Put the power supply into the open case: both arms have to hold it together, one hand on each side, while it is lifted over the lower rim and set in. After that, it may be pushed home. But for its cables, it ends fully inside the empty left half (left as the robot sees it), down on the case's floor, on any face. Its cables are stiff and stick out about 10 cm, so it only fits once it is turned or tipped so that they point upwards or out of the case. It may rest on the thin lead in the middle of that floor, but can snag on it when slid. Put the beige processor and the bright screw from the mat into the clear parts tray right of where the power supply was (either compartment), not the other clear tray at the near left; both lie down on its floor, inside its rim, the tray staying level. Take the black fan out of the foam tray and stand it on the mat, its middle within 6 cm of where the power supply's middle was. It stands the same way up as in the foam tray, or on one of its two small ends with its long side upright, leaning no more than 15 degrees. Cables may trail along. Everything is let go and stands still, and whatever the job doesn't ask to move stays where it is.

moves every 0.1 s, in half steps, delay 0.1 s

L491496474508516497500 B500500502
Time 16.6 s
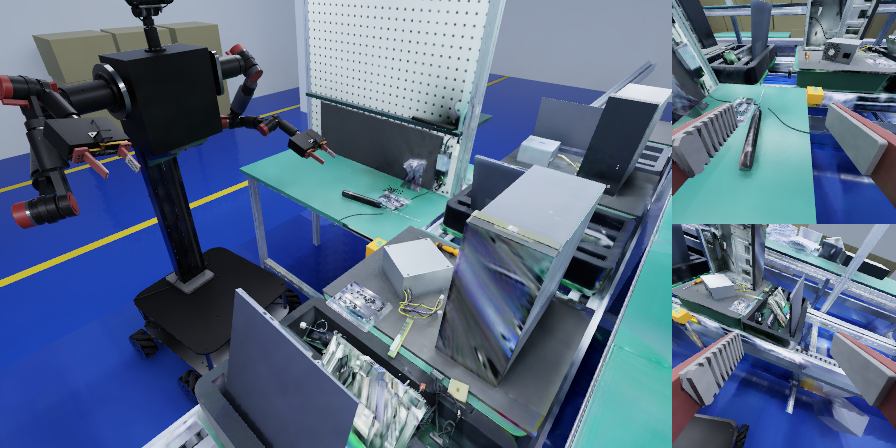C535 R380594436573547450456477413070e336617435 L494659596575536445441501419070e383647680 E500537

R497504500 L484492453517530496500
R497504500 L474488428524544493500
L469484412530554491500
L469482407530556491500
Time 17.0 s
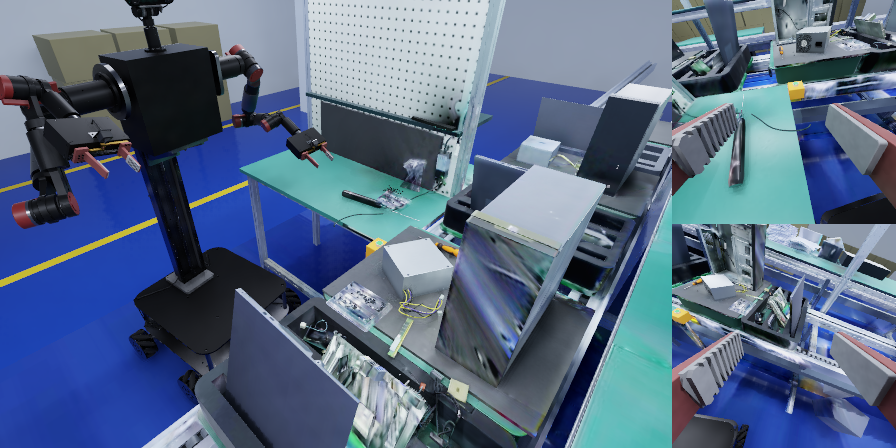C535 R380594436573547450456477413070e336617435 L489658583561542432422513438070e403646687 E500537

L469482407529556489500
L472480408529558489500e715438478
L473480406529558489500e710418450
L475476405529556489500
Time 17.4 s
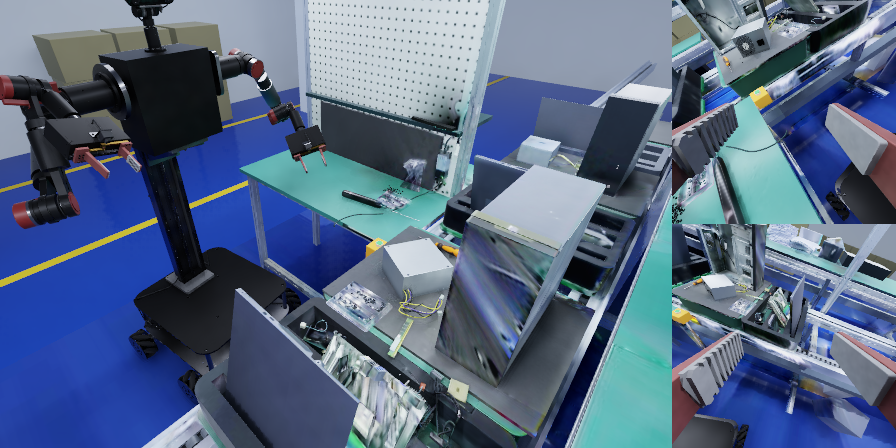C535 R380594436573547450456477413070e336617435 L481655564532556423406528481070e445637686 E500537

L475474405529556489500
L474472404528556490500
L473472402528556490500
L469470400528556490495
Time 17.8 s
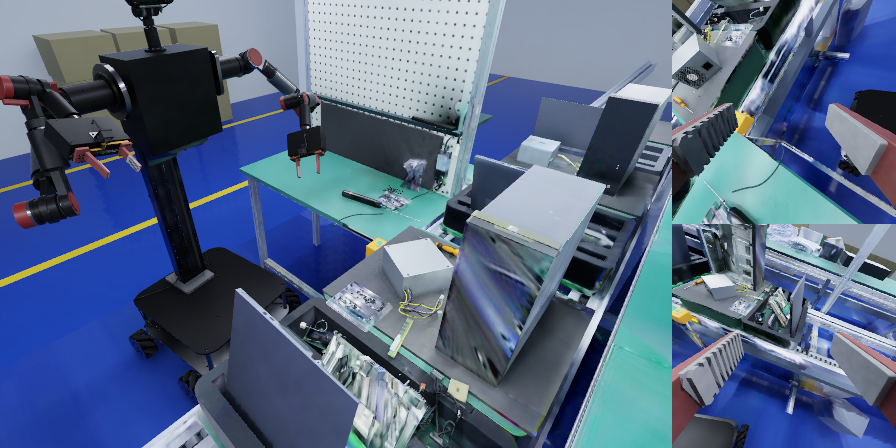C535 R380594436573547450456477413070e336617435 L475652545504572431410533529070e476619664 E500537

L468470398526556492495e527452327
L465472398527556493500e499460317
L459476399528556495500
L464474413521548495500
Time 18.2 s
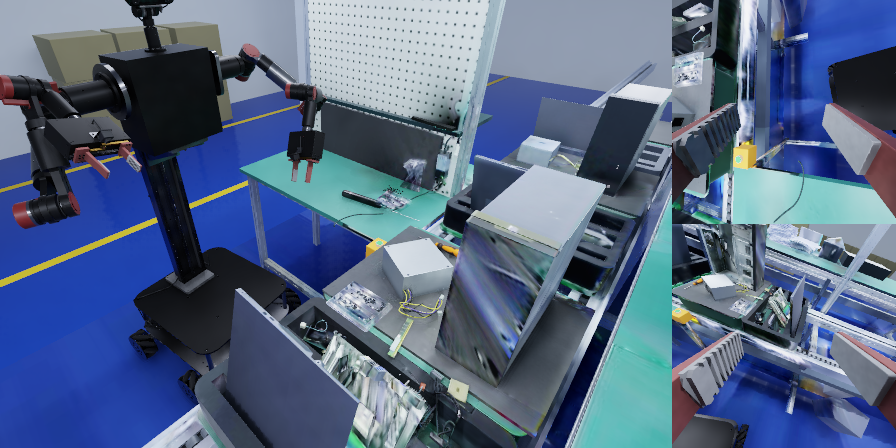C535 R380594436573547450456477413070e336617435 L470649528486585449430529566066e482608633 E500537

L469478429517538496500e449458365
L482490461509520499500e461490420
L488498486
L498500497
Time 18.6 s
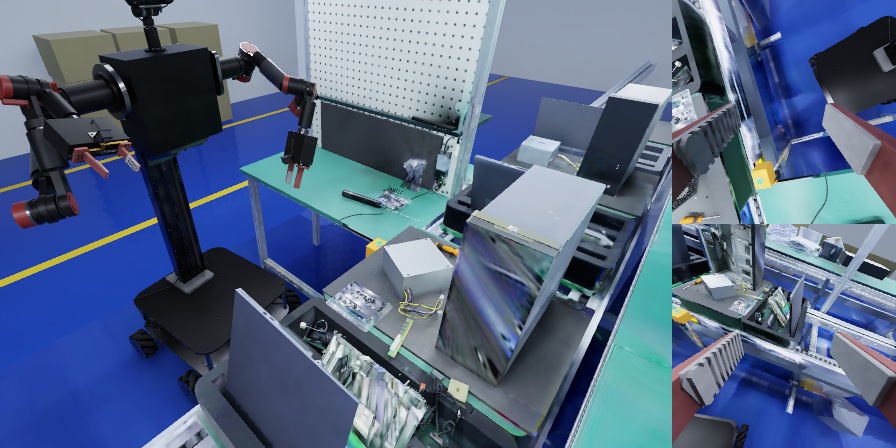C535 R380594436573547450456477413070e336617435 L465645514477591465453521586066e476598606 E500537

L498502497
L498502497
hold
hold
L498502497
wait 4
R507510507501496504500e505508507
R530532528504488512500e520524528
R556564558507476524500e535544556
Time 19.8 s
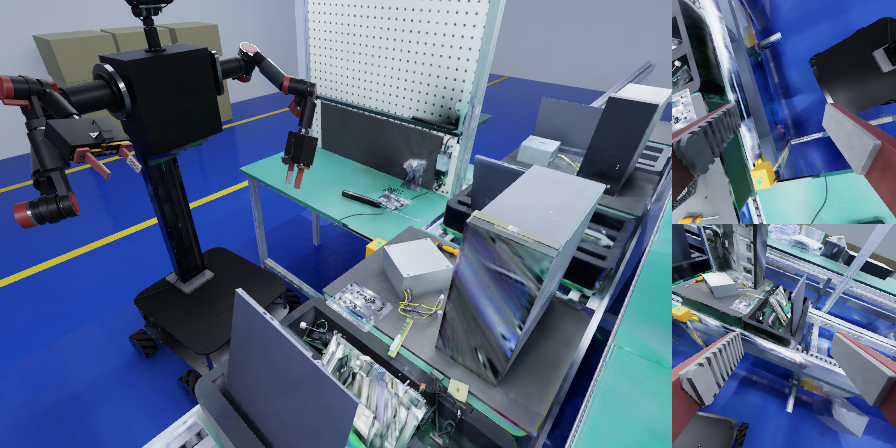C535 R381596437573549452458476412070e337618438 L465645514477591465452521586066e476598606 E500537

R576594591510464535500e546560585
R583616620510456542500e548568613
R578626648508452546500e545568633
R564626670505448545500e536562648
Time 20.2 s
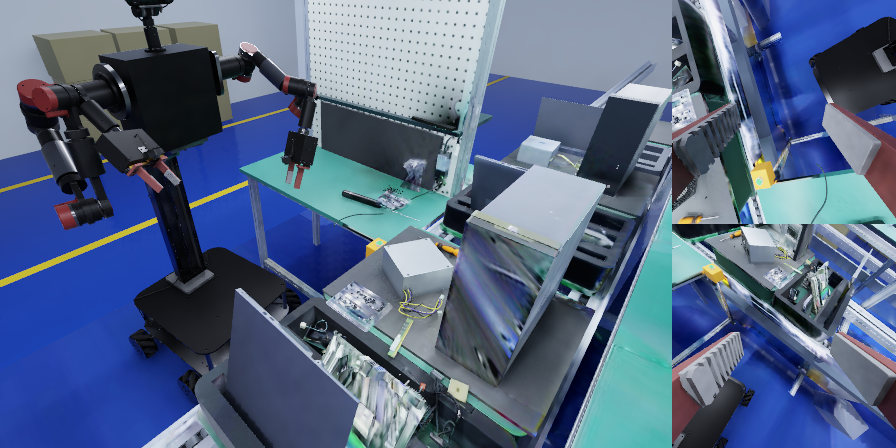C535 R397617458567570475491474404070e345630456 L465645514477591465452521586066e476598606 E500537

R547616680503446542500e522552653
R529598676498448536500e511538647
R515576656497454527500e501524626
R504550624497466520500e499512599
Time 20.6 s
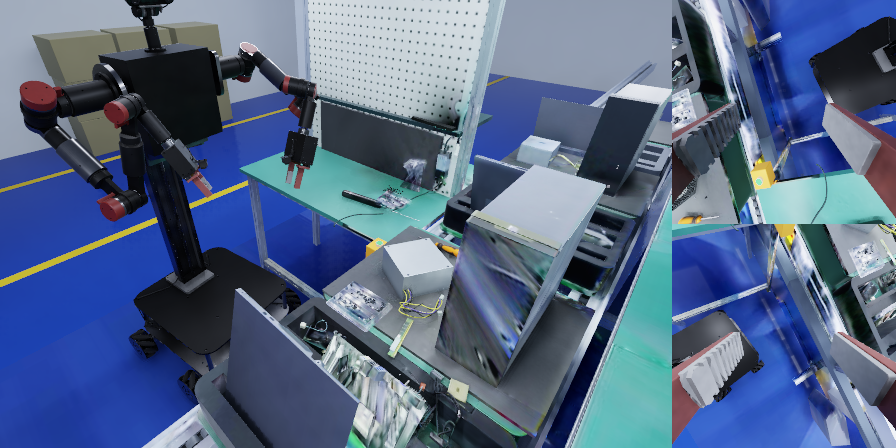C535 R406639494549587497535477409070e350640485 L465645514477591465452521585066e476598606 E500537

R501526575498480511500e498504560
R501508529501492504500e499500523
R499502506
hold
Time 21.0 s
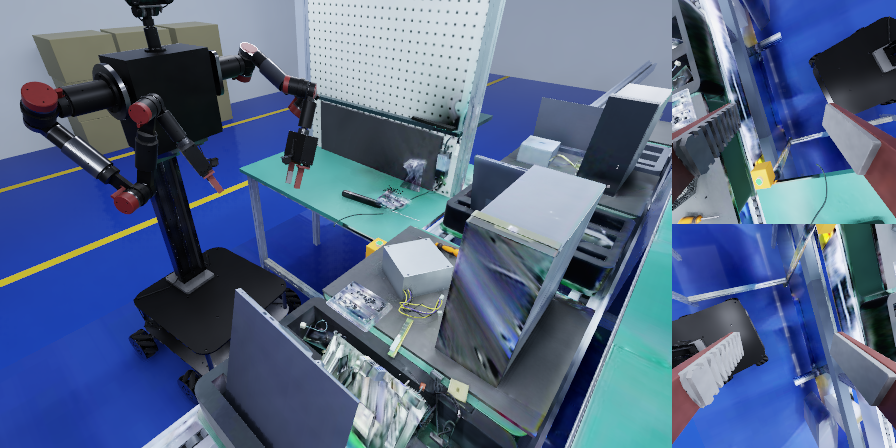C535 R406644507543590502548479415070e350641497 L465645514477591465452521585066e476598606 E500537

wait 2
B505499501
B510499502
B515498503
B518498503
B519497503
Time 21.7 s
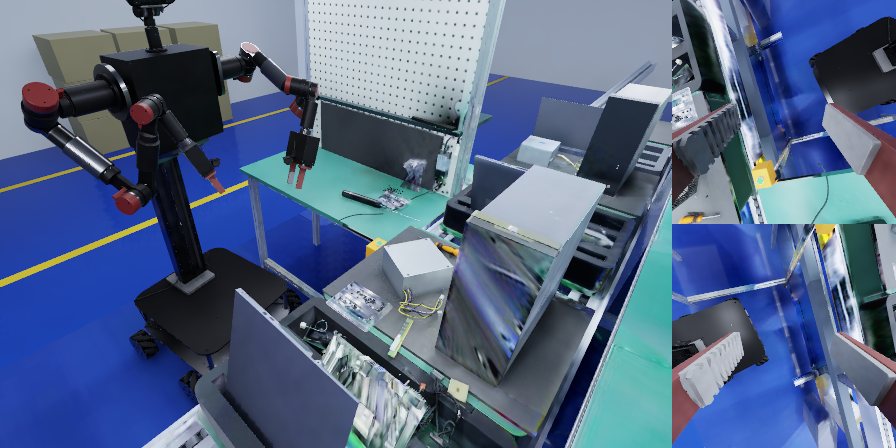C535 R408644506542591502548479415070e351641496 L467645513477591465452521585066e477598606 E500537

B519497504
B519497504
B518497504
B518497504
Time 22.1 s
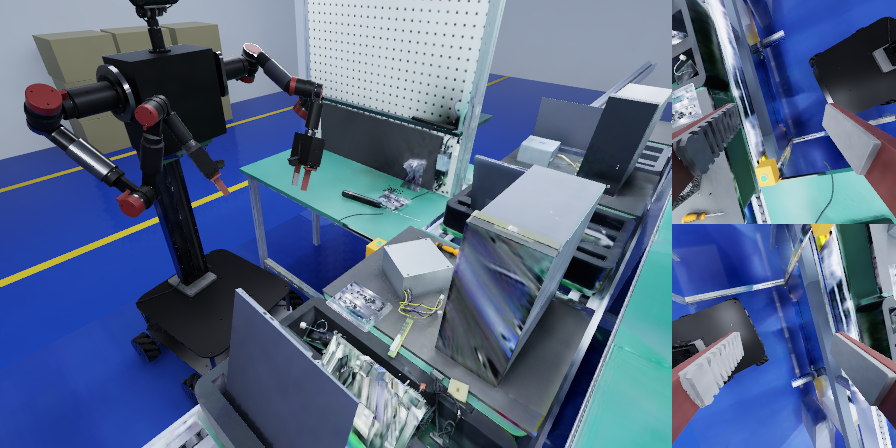C535 R412644503542591502549479415070e356641492 L471645510477591465451521585066e481598603 E500537

B518498504
B518498504
B519498504
B519497504
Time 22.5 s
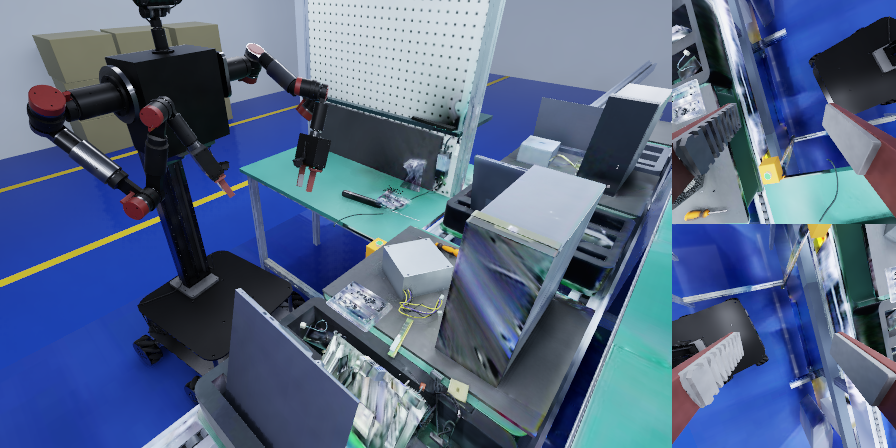C535 R417644500542591502549479416070e360641489 L475645508477591465451521585066e484598601 E500537

B519497504
B519497504
B518497504
B518497504
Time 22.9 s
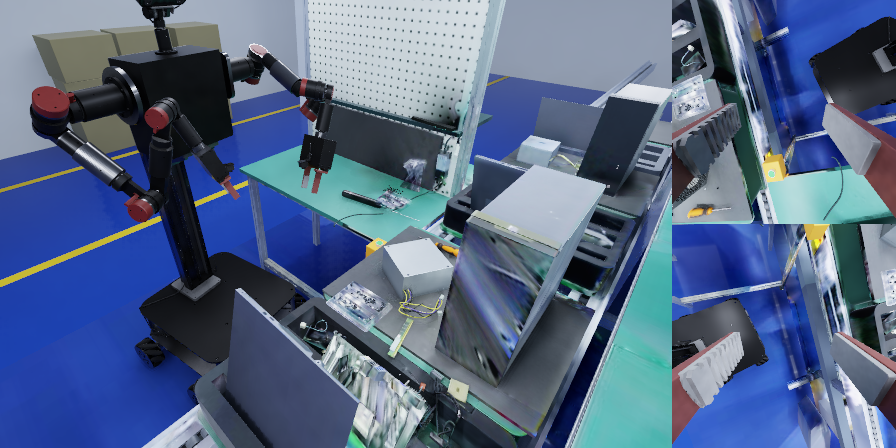C535 R420644498542591503550479416070e364641486 L479645506477591465450521584066e488598599 E500537

B518497504
B518497504
B519497504
B519497504
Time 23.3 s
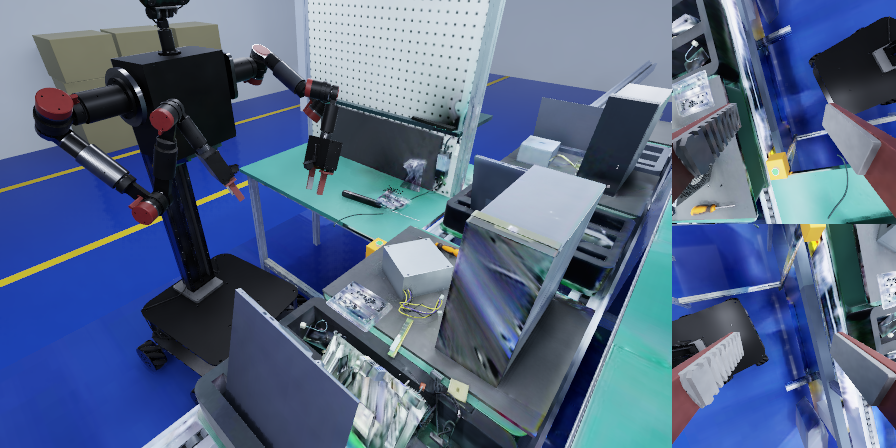C535 R425644495542591503551479416070e369641483 L484645503478591464450521584066e491598596 E500537

B519497504
B519497504
B518497504
B518497504
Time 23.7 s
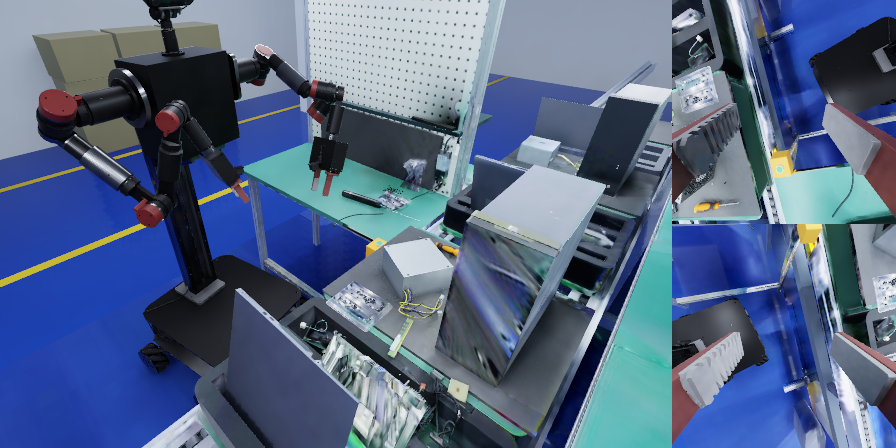C535 R430644492542591503551479417070e374641480 L488645501478591464449521583066e495598594 E500537

B518497504
B518497504
B519498504
B519498503
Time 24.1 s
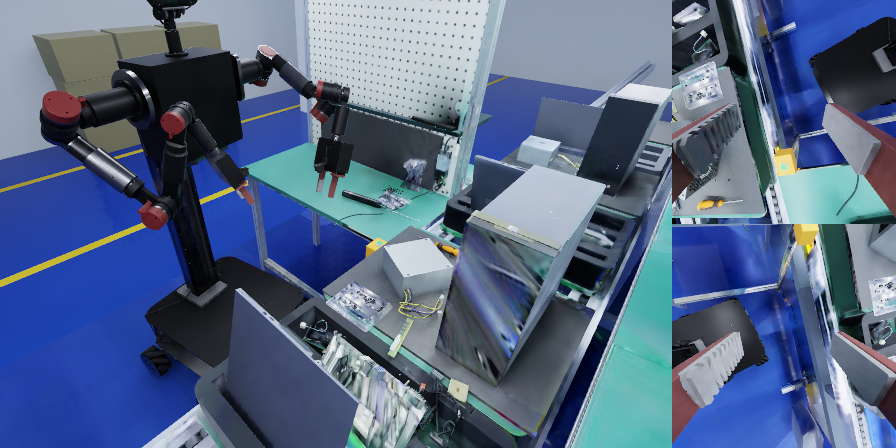C535 R434644489542591504552479417070e378641476 L492645499478591464448521583066e499598592 E500537

B519498503
B519497504
B518497504
B518497504
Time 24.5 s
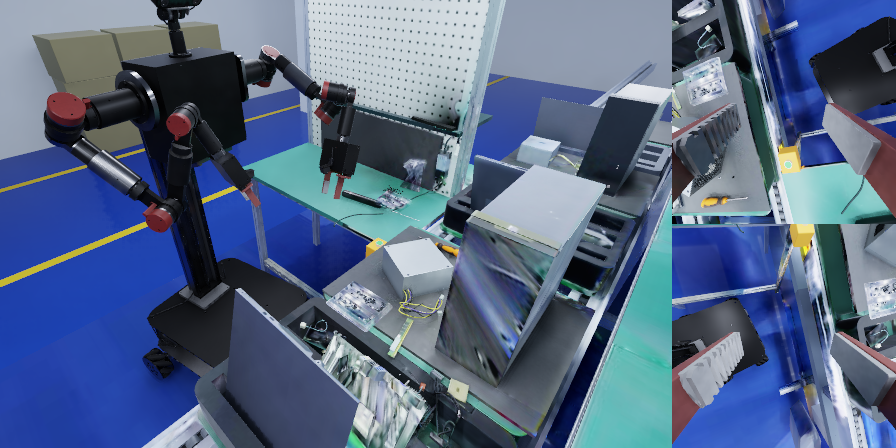C535 R439644487542591504553479418070e383641473 L497645496479591464448521583066e502598590 E500537

B518497504
B518497504
B519497504
B519497504
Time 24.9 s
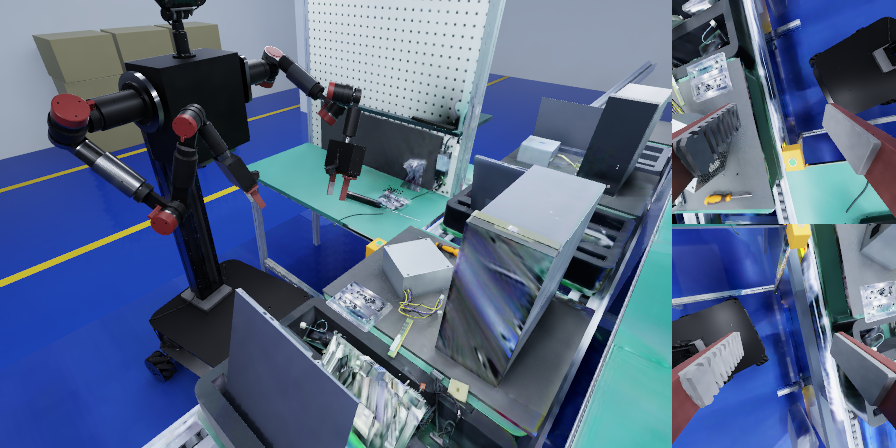C535 R443644484542591504553479418070e387641470 L501645494479591464447521582066e506598588 E500537

B519497504
B518497504
B518497504
B518497504
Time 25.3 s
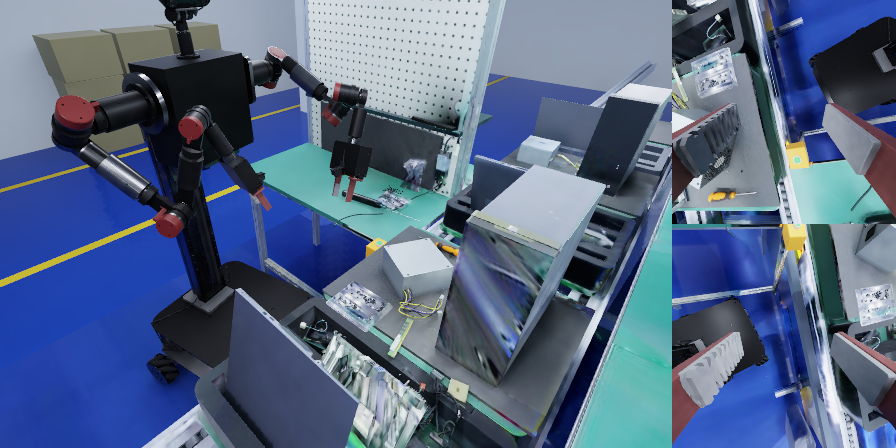C535 R447644481542591505554479418070e392641467 L506645492479591464446521582066e510598585 E500537

B518497504
B519497504
B519497504
B519497504
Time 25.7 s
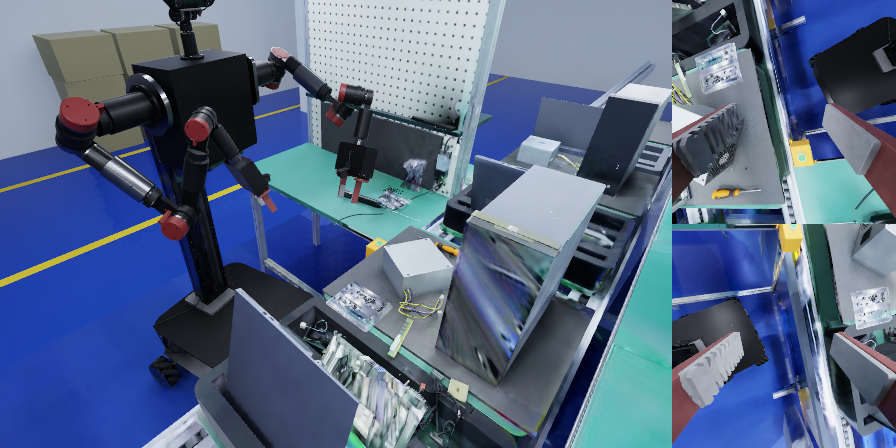C535 R452644479542591505554479419070e396641464 L510645490479591463446521581066e513598583 E500537

B519498504
B518498504
B518498504
B518497504
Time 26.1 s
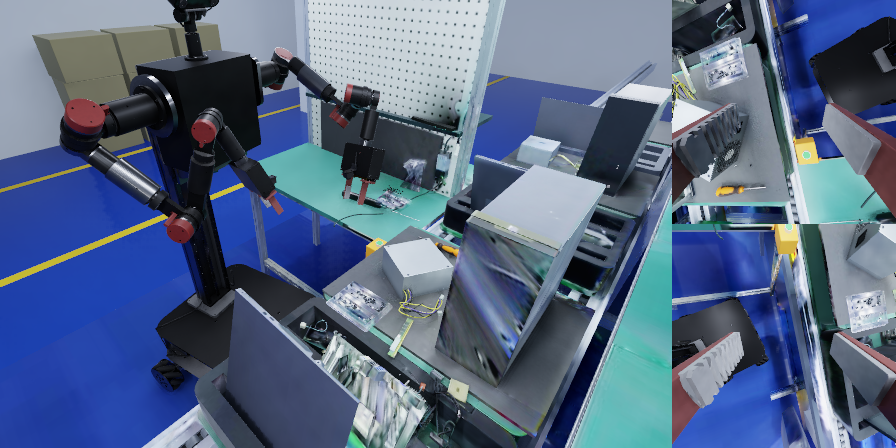C535 R456644476542591505555479419070e401641461 L514645488480591463445521581066e517598581 E500537

B518497504
B519497503
B519497504
B519497504
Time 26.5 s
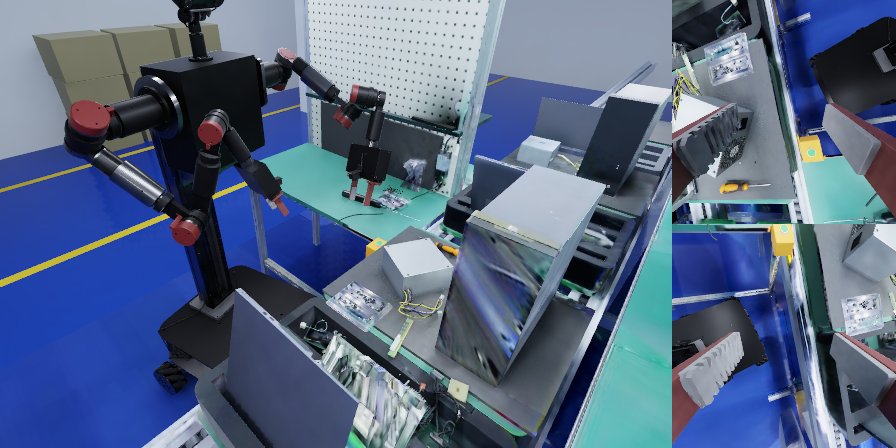C535 R461644474542591506556479420070e405641459 L519645486480591463445521581066e521598579 E500537

B519497504
B518497504
B518497504
B518497504
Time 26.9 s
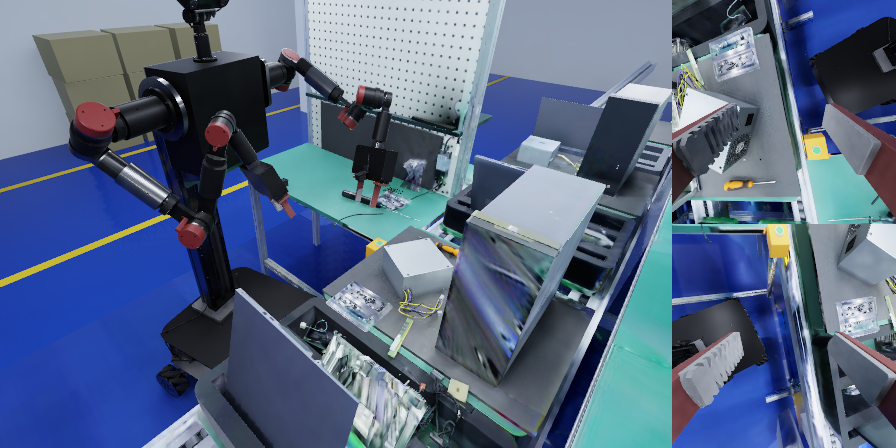C535 R465644471542591506556479420070e410641456 L523645484480591463444521580066e524598577 E500537

B518497504
B518497504
B519497504
B519498503
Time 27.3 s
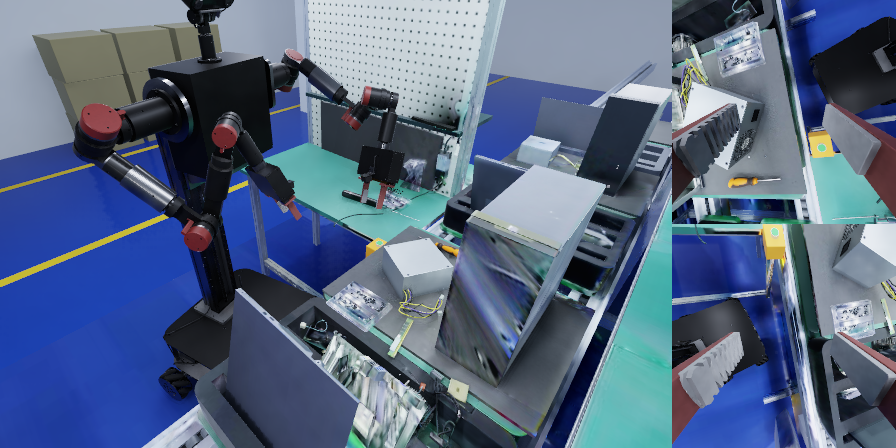C535 R469644469542591506557479420070e414641453 L527645482481591463443521580066e528598576 E500537

B519498503
B518498504
B518497504
B518497504
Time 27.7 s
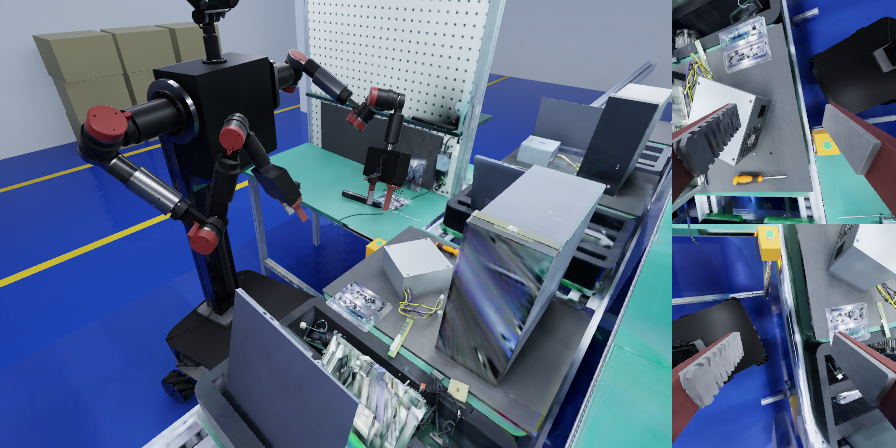C535 R474644466542591507557479421070e419641450 L532645480481591463443521579066e532598573 E500537

B518498504
B519498504
B519498504
B519498504
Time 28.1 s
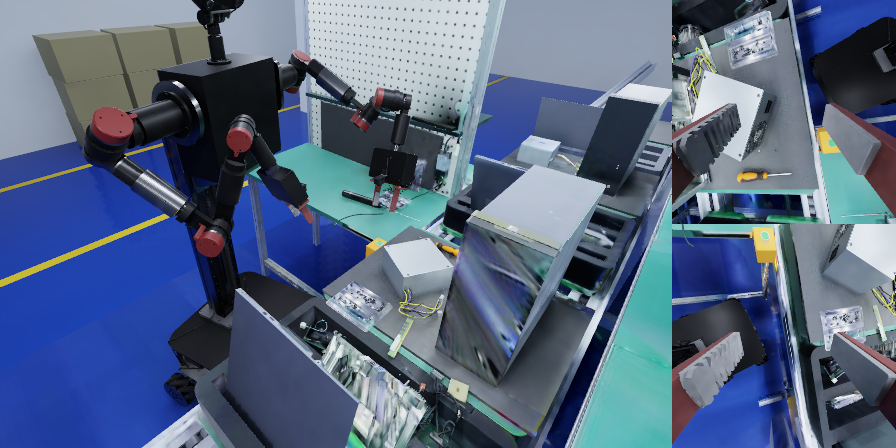C535 R478644464542591507558479421070e423641448 L536645478481591463442521579066e535598572 E500537

B519498504
B518498504
B518498504
B518498504
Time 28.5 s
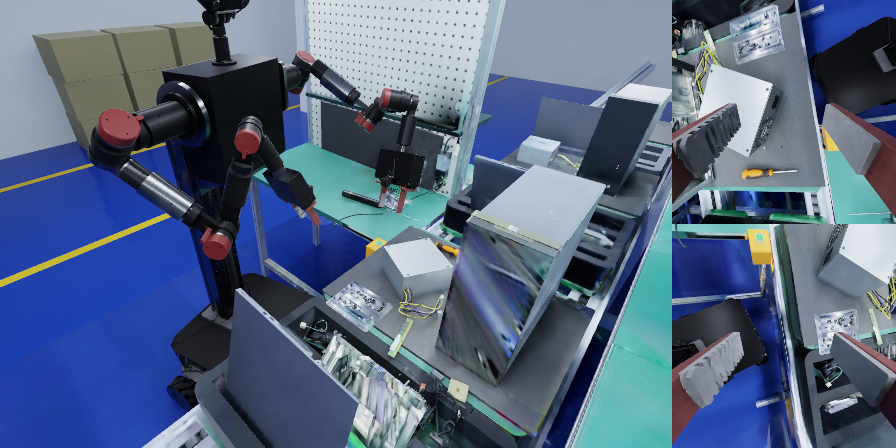C535 R484644462542591507559479422070e429641444 L541645476481591462442521578066e539598569 E500537

B518498504
B519498504
B519498504
B519498504
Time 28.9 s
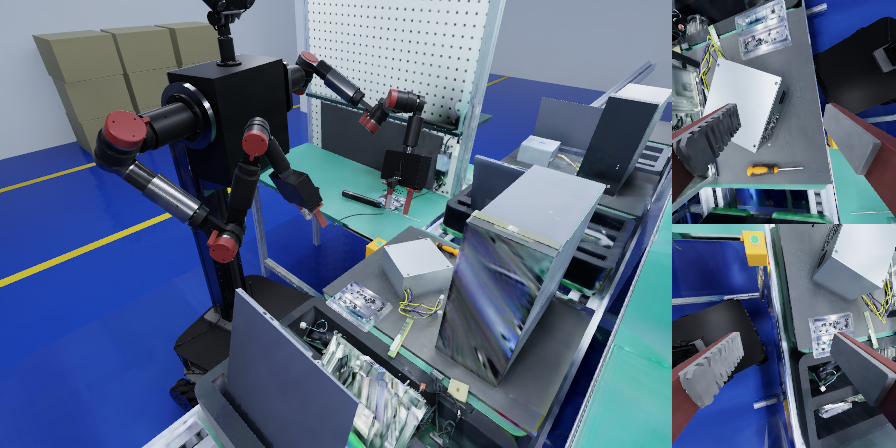C535 R488644459542591508559479422070e433641442 L545645474482591462441521578066e543598568 E500537

B519498504
B519498504
B518498504
B518499504
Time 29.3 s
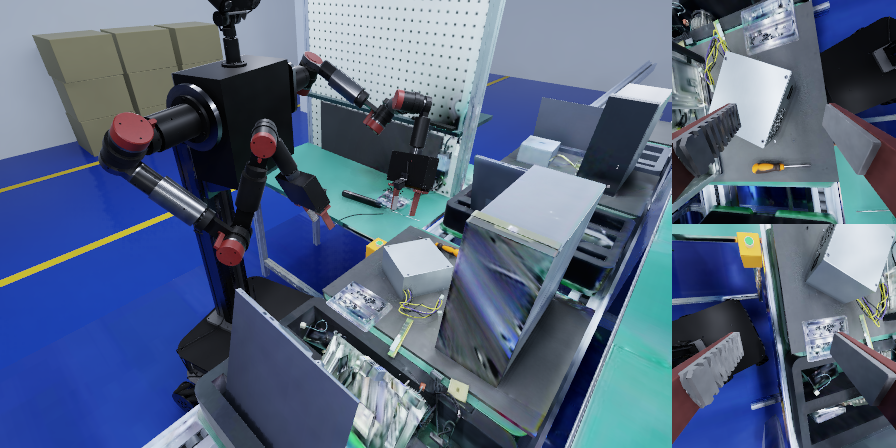C535 R493644457542591508560479423070e438641439 L550645472482591462440521578066e547598566 E500537

B518499504
B519499504
B519499503
B519498503
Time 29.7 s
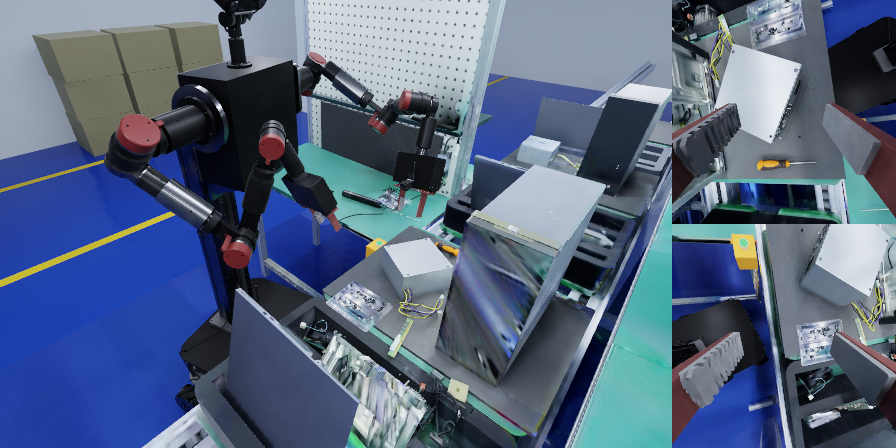C535 R497644455542591508561479423070e443641436 L554645470482591462440521577066e551598564 E500537

B519498504
B519498504
B519498504
B518499504
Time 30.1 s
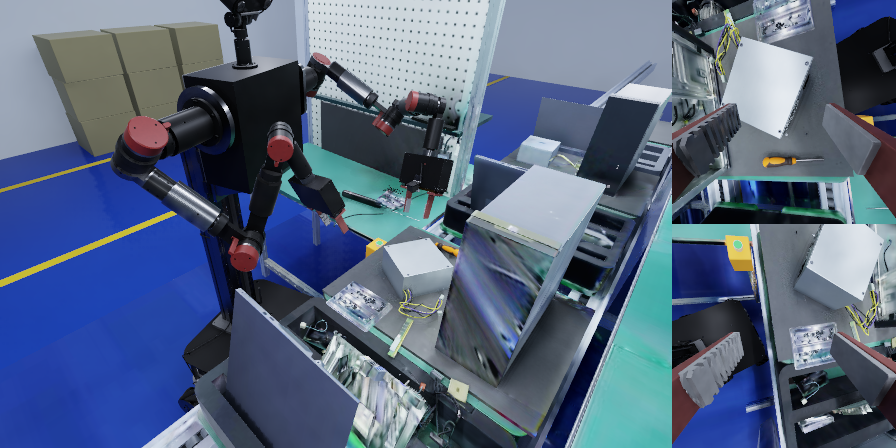C535 R502644453542591509561479424070e448641434 L559645469483591462439521577066e555598562 E500537

B518499504
B518499504
B519498504
B519498504
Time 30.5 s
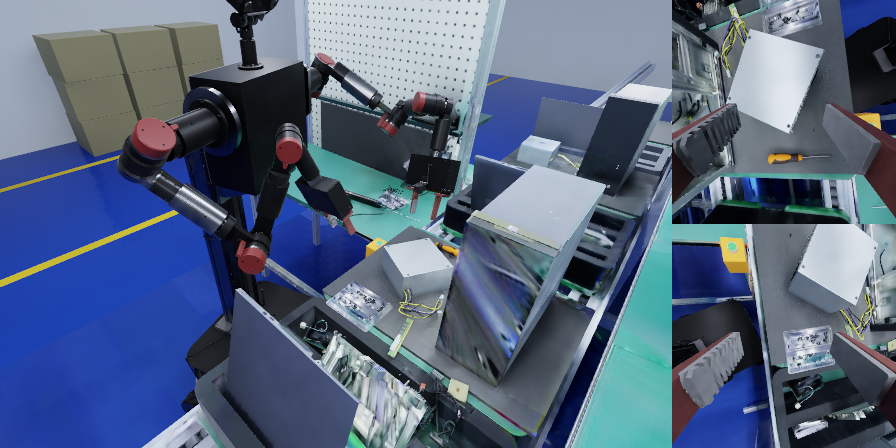C535 R506644451542591509562479424070e452641431 L563645467483591462439521576066e558598561 E500537

B519498504
B519498504
B518499504
B518499504
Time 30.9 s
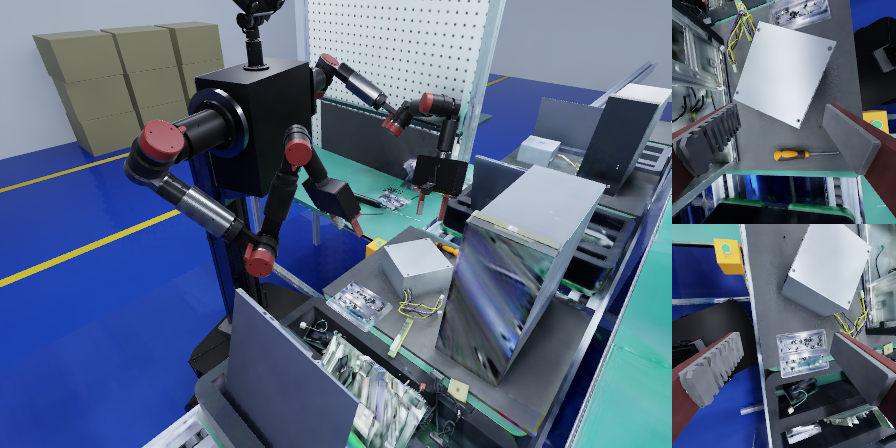C535 R511644449542591509562479424070e457641429 L568645465483591462438521576066e562598559 E500537

B518499504
B519498504
B519498504
B519498504
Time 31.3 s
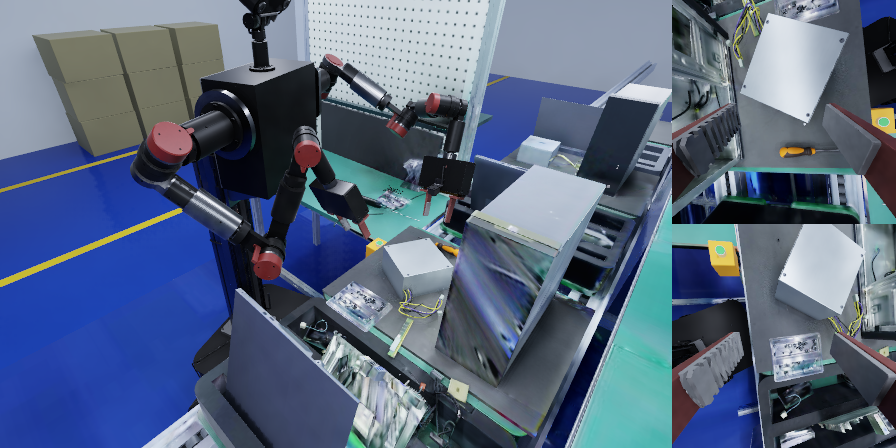C535 R516644446541591510563479425070e462641426 L573645464483591461437521575066e566598557 E500537

B519498504
B519499504
B519499504
B519499504
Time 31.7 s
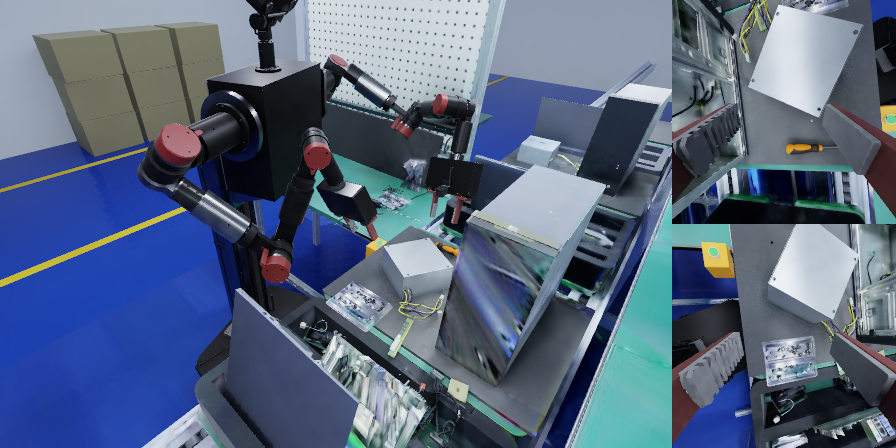C535 R520644444541591510563479425070e467641424 L577645462484591461437521575066e570598555 E500537

B518498504
B518498504
B518498504
B519499503
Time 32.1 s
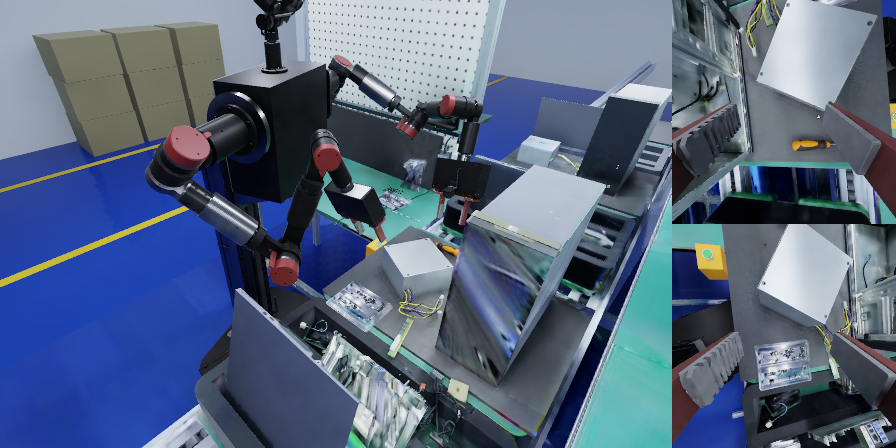C535 R525644442541591510564479426070e472641422 L581645461484591461436521574066e573598554 E500537

B519499503
B519499504
B519498504
B519498504
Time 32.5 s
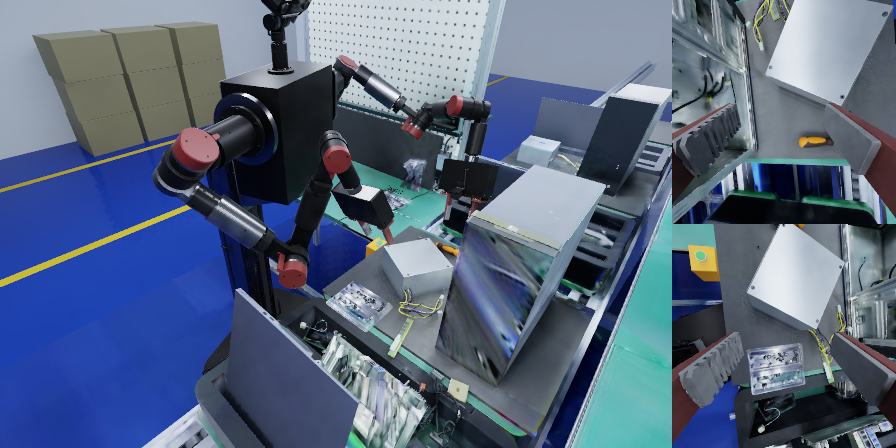C535 R530644440541591510564479426070e477641419 L587645459484591461436521574066e578598552 E500537

B514499503
B509500502
hold
hold
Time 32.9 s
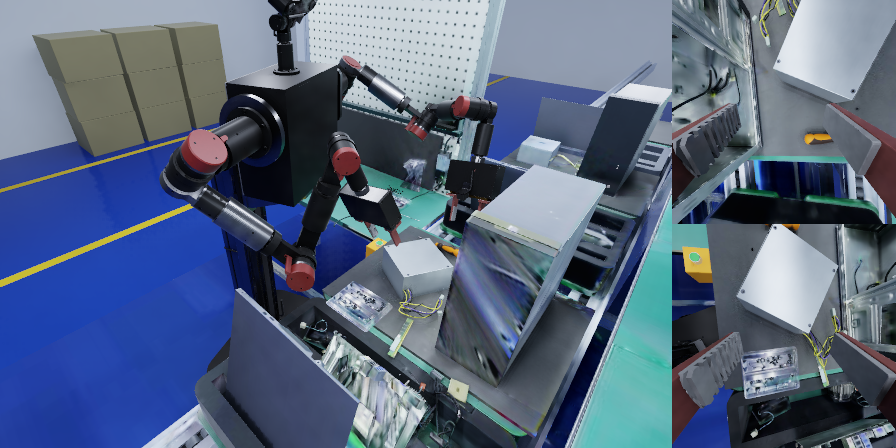C535 R534644439541591511565479427070e481641417 L590645458485591461435521573066e581598550 E500537

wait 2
R504518498503512503500 L493516494507510497500
R508534499508524508500 L486532488515522494500
R513558499513538514500 L474552479523536493500e458492407
R516574497517550519500 L467568473530546489500e435484377
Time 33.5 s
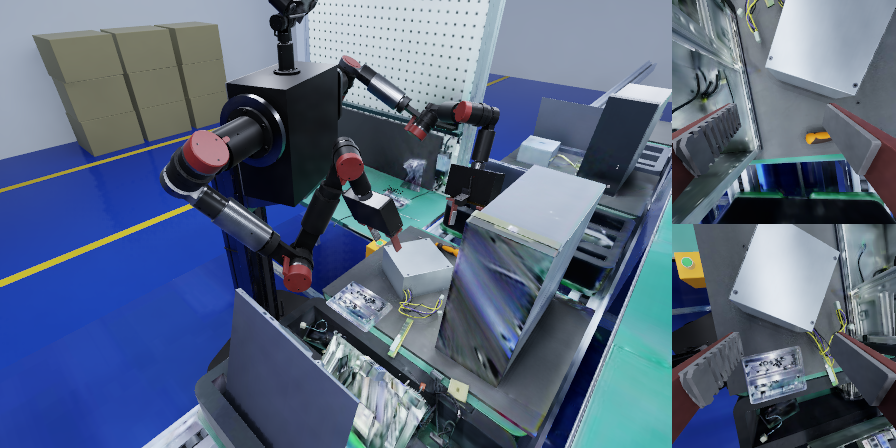C535 R535648438540591510559483421070e479643418 L589649457484593467442518579066e580597546 E500537

R512572497516546517494 L465566473528542490500
R508564499512538514494 L474554479522536491500
R506556500508520508500 L484550487511518495500
R505552502503506503500 L487546490e470522476
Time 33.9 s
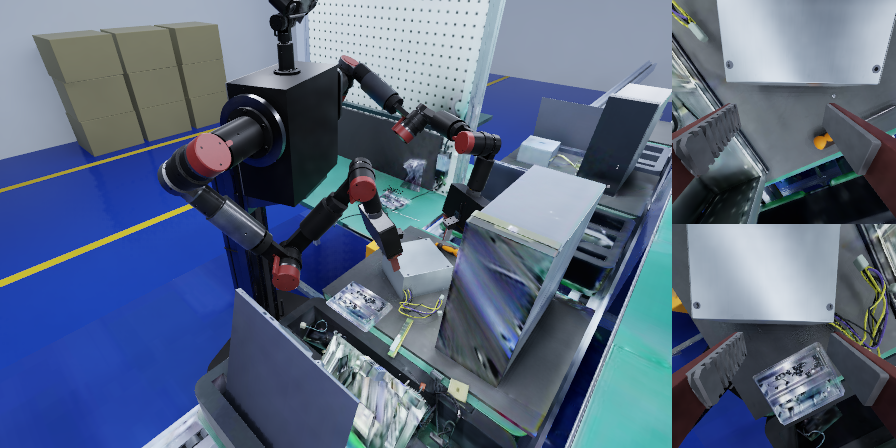C535 R539664438531595508530499404065e471646424 L584664452484598492471503596066e566591523 E500537

R505544502 L492542497e480532489
R505538502 L490536498
R510522502 L490522496
R512510503 L487510495
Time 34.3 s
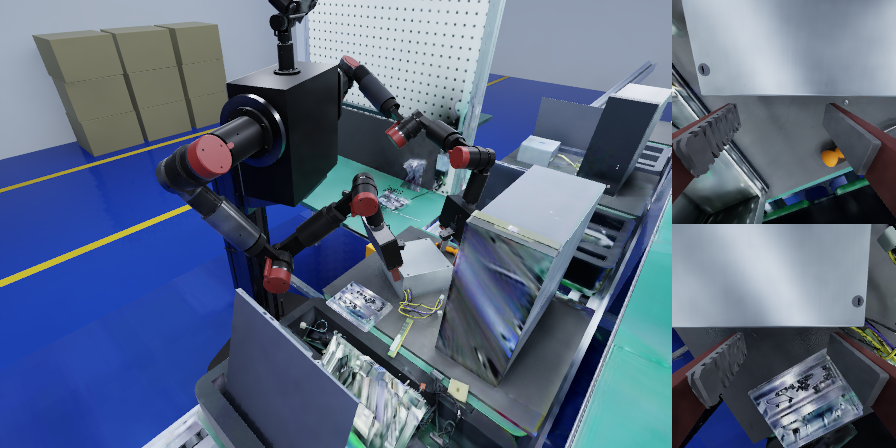C535 R540672438530595509528500404065e466648424 L582671451485599492471503596066e562595520 E500537

R512502503 L488502497
R510498502 L490498498
R510496502 L490498498
R510496502 L488498498
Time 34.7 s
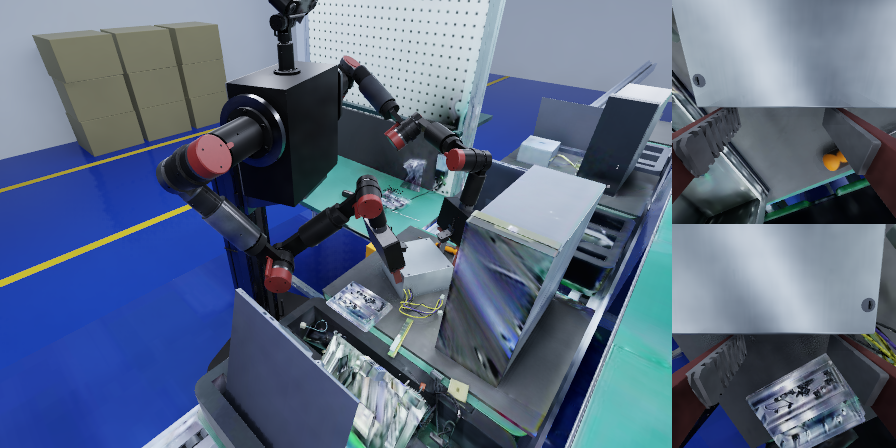C535 R541674439529595509528500404065e467648424 L581672451486599493472503596066e562596520 E500537

R508494503 L488494498
R508492503 L490492498e492510497
R507486501 L490488496e491506495
R507480501 L490484496
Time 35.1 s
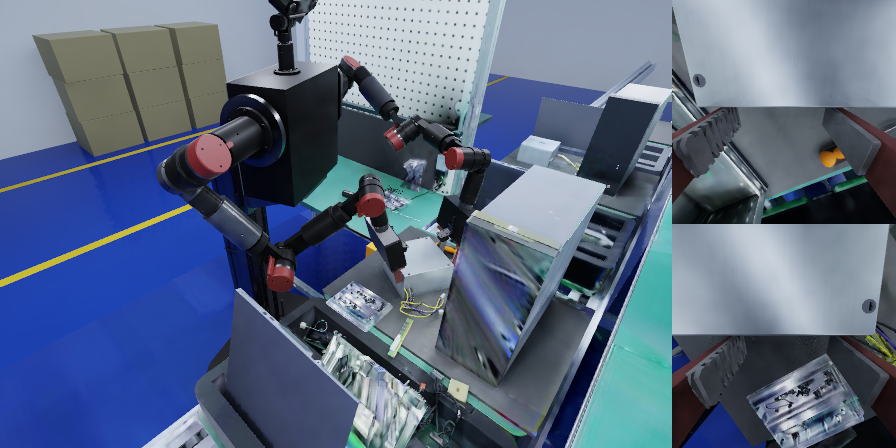C535 R541674439528596508529500404065e468647424 L581671452487599493471503596066e561598520 E500537

R507472501 L490476496
R507468501 L490470496
R505478502 L492480497
R505490502 L491494495
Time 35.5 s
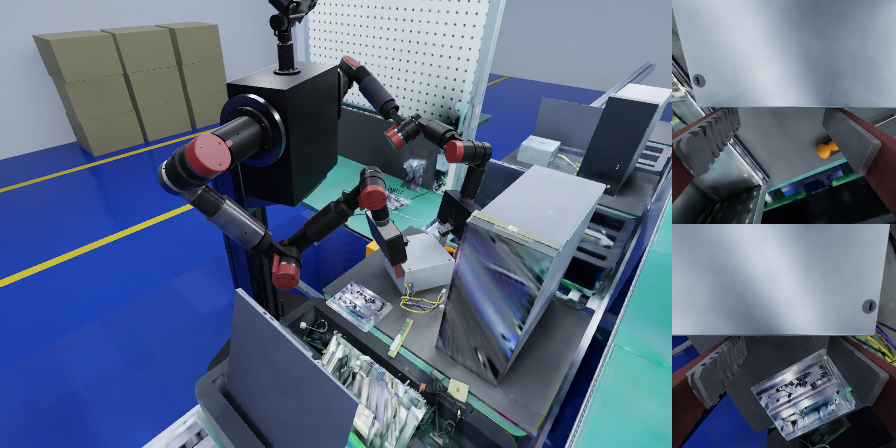C535 R541669439527596508529500404065e471646425 L581667451488599494471502596066e562597520 E500537

R507496501 L490500496
R506498500 L490498496
R504496500 L492498497
R505496502 L490498498
R505496502 L490500496
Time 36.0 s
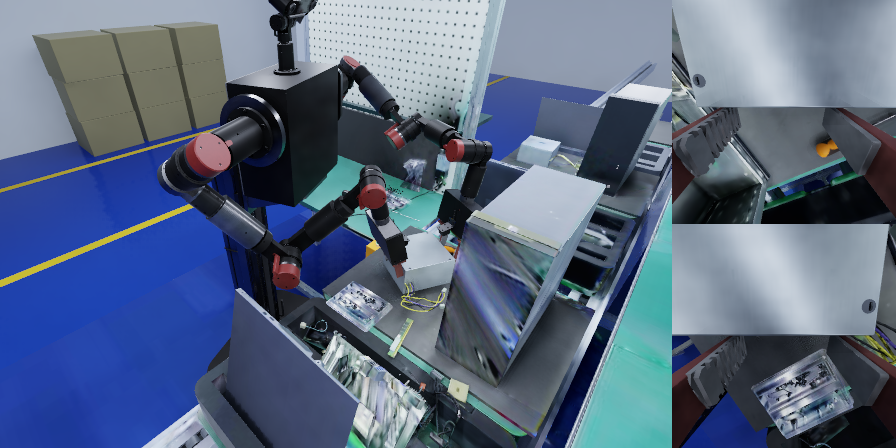C535 R541668439527596508529500404065e472645425 L581666451488599494471502596066e562597520 E500537

R507496501 L491500495
R507498501 L490498496
R505496502 L490498496
R504496500 L491498495
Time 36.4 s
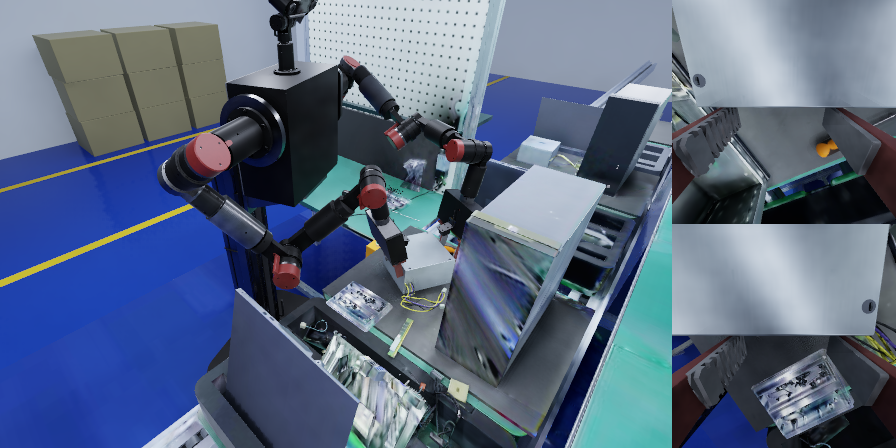C535 R541668439527596508529500404065e472645425 L581666451488599494471502596066e562597521 E500537

R503488501496494495500 L485490506494494502500
R502478506491488493500 L478480516489486500500
R503474507489486494500 L476482521488484498500
R504474505489486494500 L475484519488484498500
